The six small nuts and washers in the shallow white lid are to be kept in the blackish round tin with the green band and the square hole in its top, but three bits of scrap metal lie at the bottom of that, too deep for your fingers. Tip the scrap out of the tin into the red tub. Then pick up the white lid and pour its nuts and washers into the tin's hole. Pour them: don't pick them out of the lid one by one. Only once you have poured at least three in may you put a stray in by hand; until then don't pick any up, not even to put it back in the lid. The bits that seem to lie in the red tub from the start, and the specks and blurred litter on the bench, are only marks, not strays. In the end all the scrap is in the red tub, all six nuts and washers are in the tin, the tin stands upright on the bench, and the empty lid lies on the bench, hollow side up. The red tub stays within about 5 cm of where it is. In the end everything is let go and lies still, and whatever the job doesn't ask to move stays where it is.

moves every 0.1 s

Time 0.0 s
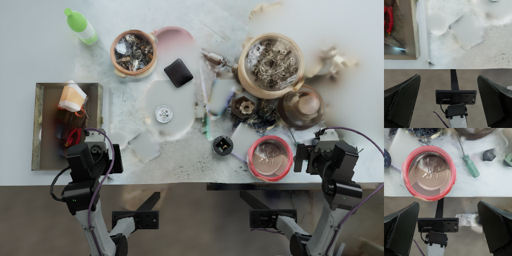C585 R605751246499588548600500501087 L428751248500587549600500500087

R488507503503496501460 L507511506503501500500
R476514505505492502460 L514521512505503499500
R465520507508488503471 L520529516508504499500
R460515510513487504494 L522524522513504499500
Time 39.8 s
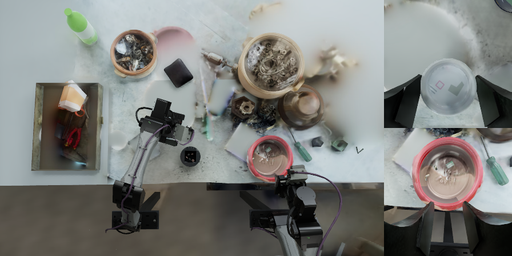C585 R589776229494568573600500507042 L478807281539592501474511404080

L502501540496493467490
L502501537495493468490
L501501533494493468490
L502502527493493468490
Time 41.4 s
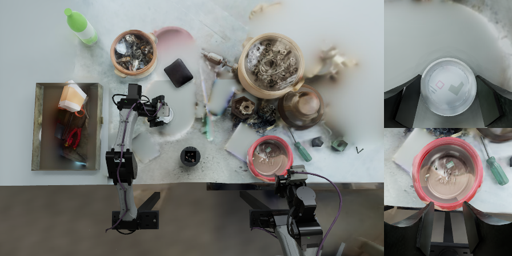C585 R589776229494568573600500507042 L475824296583556496497498400080

L500501508501497492490
L500499508501497493490
L500499507501498493490
L500499506500498494490
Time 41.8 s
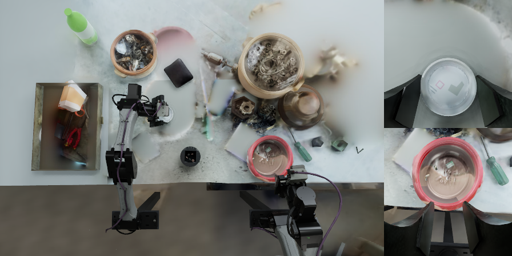C585 R589776229494568573600500507042 L475824296583555496497498400080

L500499506500498494490
L500498506500498494490
L499498506500498494490
L499498506500498495490
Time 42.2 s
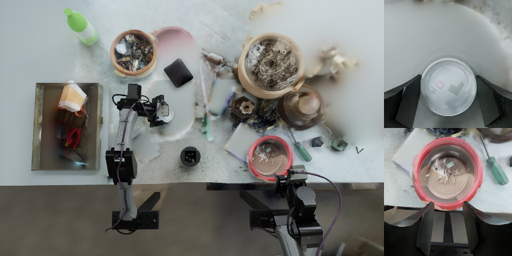C585 R589776229494568573600500507042 L476824296584554496497498400080

L499499506500498495490
L499498506501498495490
L499498506501498495490
L499499506501498495490
L499499506501498495490
L499499504500498497514
L500500502500499499508
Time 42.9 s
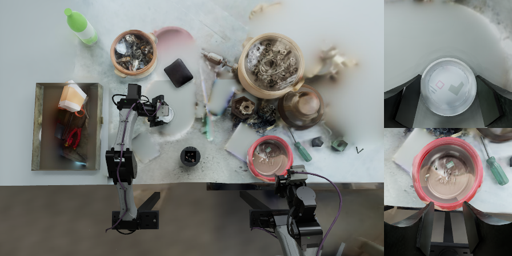C585 R589776229494568573600500507042 L476824296584554496497498400083

L500500502500499498507
L499500502
L493493502
L489486502500498498500
L479468502500493498500
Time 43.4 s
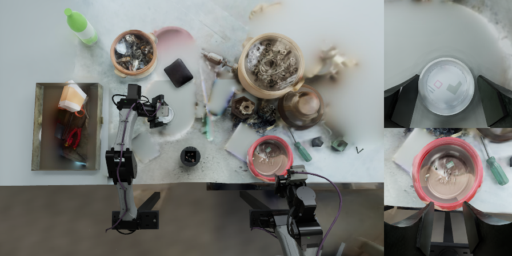C585 R589776229494568573600500507042 L475824295584554496497497400086

L468451505501488498500
L465438507502482499500
L467429506503477499500
L474430507504475499500
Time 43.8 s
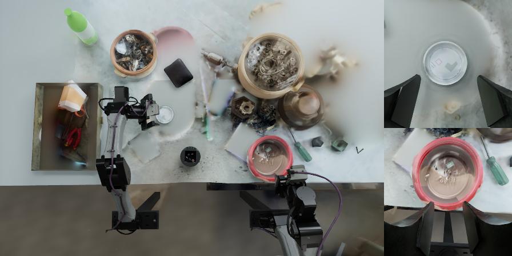C585 R589776229494568573600500507042 L465813294583555507513494401086

L477436512506474499500
L483458515506480498500
L487476516505487498500
L492489516505492498500
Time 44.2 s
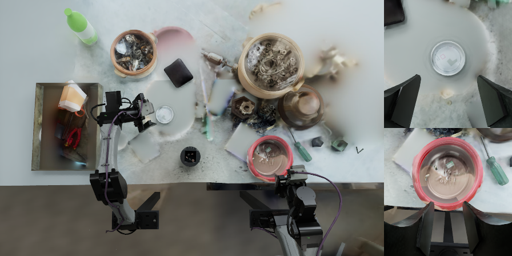C585 R589776229494568573600500507042 L462804294581555520528494404086

L494493513505495499500
L495493511505496499500
L495490510505497499500
L495488510505497498500
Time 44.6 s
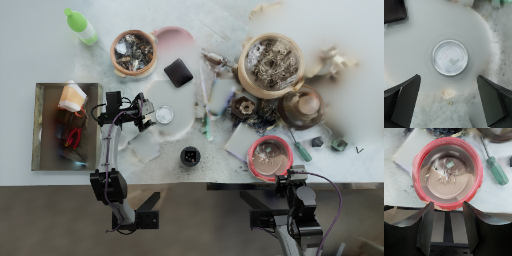C585 R589776229494568573600500507042 L461805295580556522530494405086

L496488510505497498500
L495488509505497498500
L496488509505497498500
L496488509505498499500
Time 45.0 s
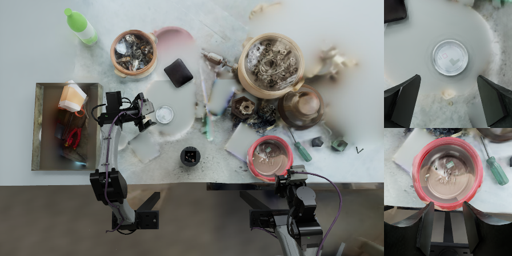C585 R589776229494568573600500507042 L462805295580556522530494405086

L496486509505498499500
L495486509505498499500
L495486509505498498500
L496486510506498498500
L496486510506498499500
L496486510506498498500
L496486509505498498500
L496486509505498498500
L496486509505498498500
L496486509505498498500
L496486509505498498500
L496486509505498498500
L497487508505498499500
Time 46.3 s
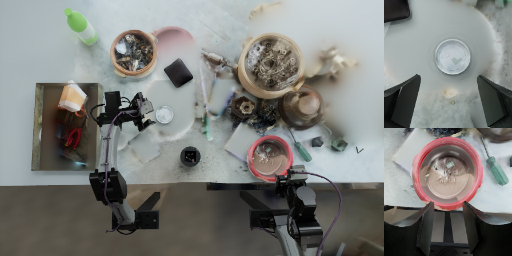C585 R589776229494568573600500507042 L461805296580556523531495405086

L499488506504499499500
L501488504504500499500
L501488503503500499500
L501488503503500499500
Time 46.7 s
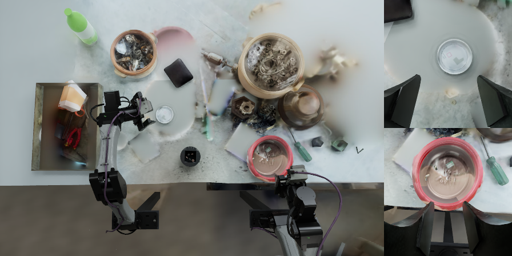C585 R589776229494568573600500507042 L460805296580555524532495405086

done
